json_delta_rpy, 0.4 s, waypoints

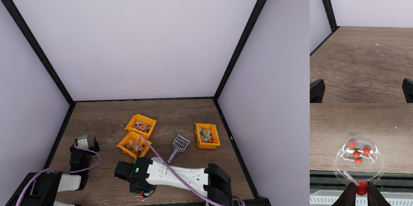R 103 7 110, 0 2 -100, 3 -100 -2, 12. L 361 331 97, 95 21 -23, 20 -98 -5, 87. Camera -55 -30 873, 66 -5 -75, -5 -100 1

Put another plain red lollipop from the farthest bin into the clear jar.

{"right": {"position": {"x": -2.8, "y": 11.6, "z": 8.6}, "rotation": {"roll": 1.7, "pitch": -1.0, "yaw": -3.0}, "grip": 0.10}, "left": {"position": {"x": 0.0, "y": 0.3, "z": 0.0}}}
